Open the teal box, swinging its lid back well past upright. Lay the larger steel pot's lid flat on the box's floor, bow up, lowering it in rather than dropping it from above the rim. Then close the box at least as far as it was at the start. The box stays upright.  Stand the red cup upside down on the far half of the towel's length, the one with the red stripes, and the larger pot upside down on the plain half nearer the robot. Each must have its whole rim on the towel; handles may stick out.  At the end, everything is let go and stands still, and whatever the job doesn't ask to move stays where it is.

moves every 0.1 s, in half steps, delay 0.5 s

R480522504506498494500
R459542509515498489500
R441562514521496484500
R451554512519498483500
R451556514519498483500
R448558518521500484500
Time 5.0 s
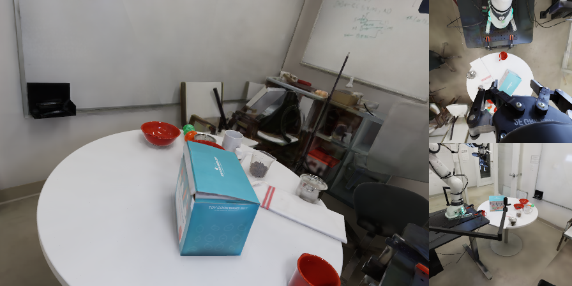C525 R574483358500600492424495435087e656421276

R442566522523500482500
R455552517519500485500
R453556516519498485500
R448558520521498486500
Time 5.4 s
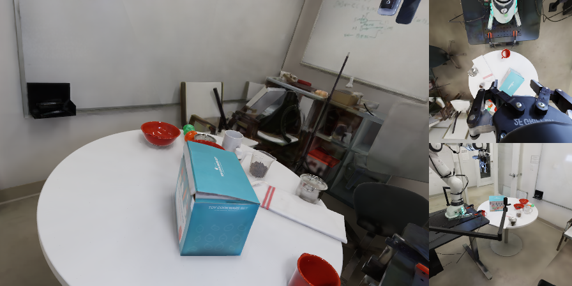C525 R568489358506600499426504433087e653419278

R442564522525498484500
R453552516519500487500
R449556516519498485468
R446556520521498486468
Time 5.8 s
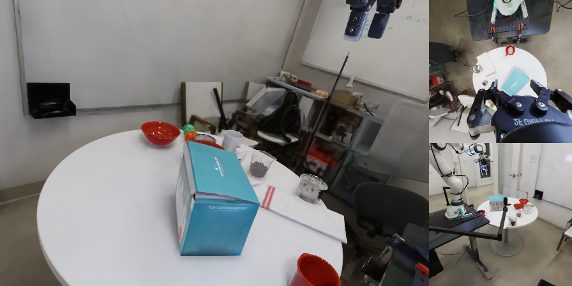C525 R560499360515598509428517433087e645417282

R436562523523498482471
R444548518519500487481
R438552519517500487490
R436554523519500485500
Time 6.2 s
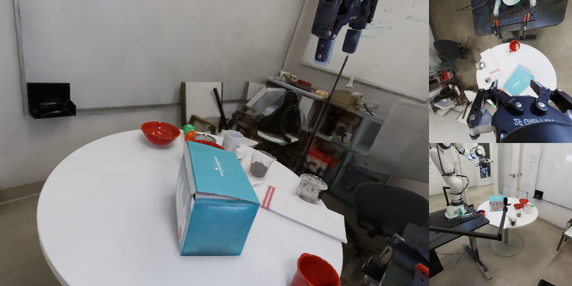C525 R553507361522596518431528434087e639416287

R430562525523498484500
R440550519517500487500
R440554517517500485500
R440554519519500483500
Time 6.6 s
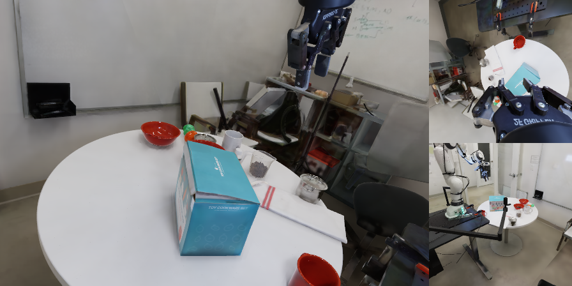C525 R547517362530591528435542436056e629416294

R436558519522500480500
R447546514517502483500
R443552514517502483500
R440554517519502481500
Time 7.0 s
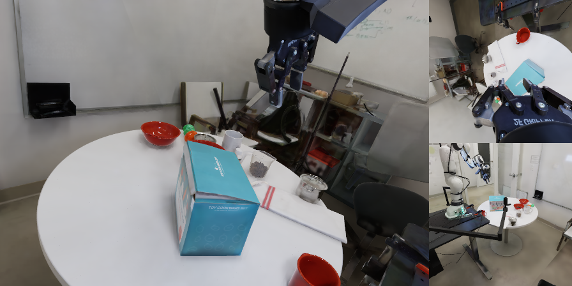C525 R539526364536586538440552439055e618418303

R436562519524500480500
R447550516519502483500
R445556516519502483500
R444558522521502482500
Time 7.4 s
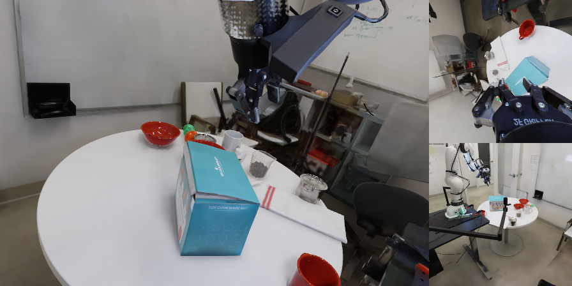C525 R532535366541579545445561443055e606423311

R438564523524502480500
R448552518519502483500
R446558518521502484500
R444558520523502482500
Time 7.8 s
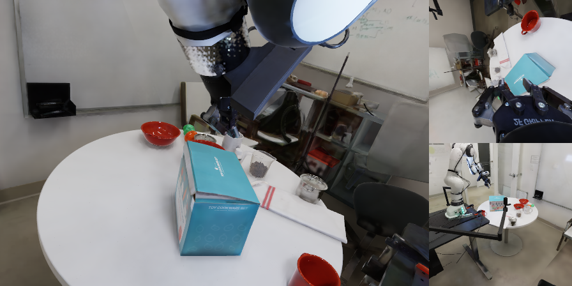C525 R525544367547571553452570448055e594431318

R438564521526502480500
R449552516521502484500
R449558516521502484500
R448562518523502482500
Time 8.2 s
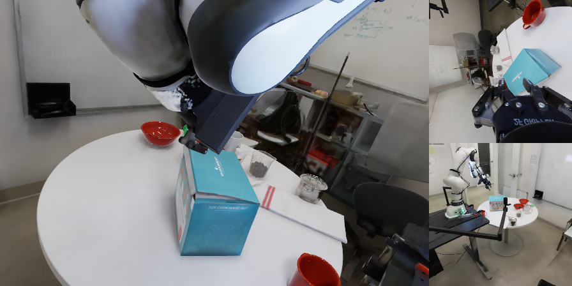C525 R520552368551563558458578453055e583440321

R446564520525502482500
R453554514521502484500
R459552511519500485500
R465542511517500485500
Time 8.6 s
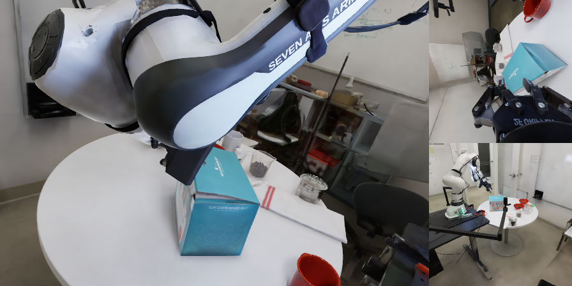C525 R513563370556552565466585460055e570455320

R469534512515500487500
R473526512513500487500
R477520512511500487500
R479514510509500489500
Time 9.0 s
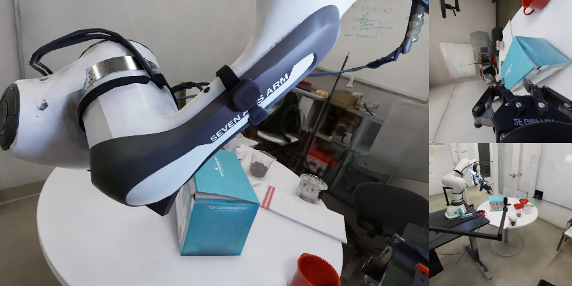C525 R507573371559542569473591469055e561470317

R481510509509500491500
R483508509509500491500
R483508507507500490500
R485508507507500490500
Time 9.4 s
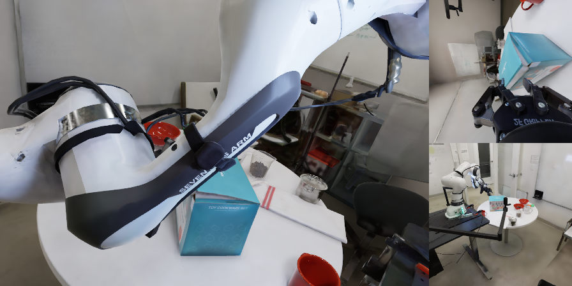C525 R504579371560534572477594474055e557483314

R487504507507500490500
R489498507505500492500
R492492505504500494500
R492488505502500494500
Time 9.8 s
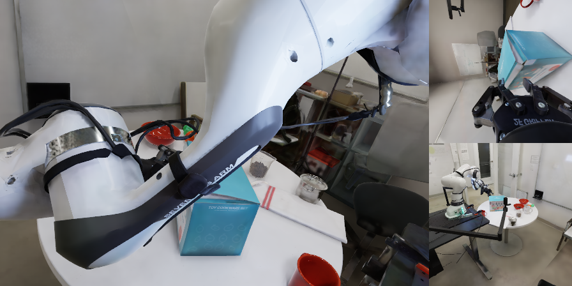C525 R503583372561531573480595477055e556490312

R494486506502498494500
R494486504502498494500
R496492504
R498496502
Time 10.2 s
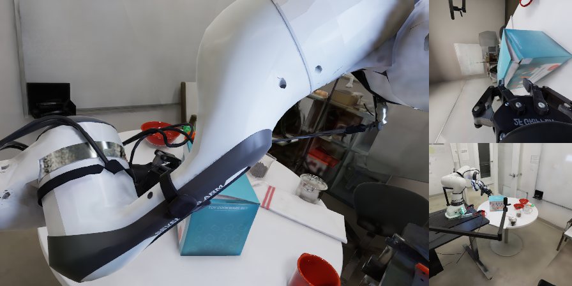C525 R502585372562528573481596479055e555495311

hold
hold
hold
hold
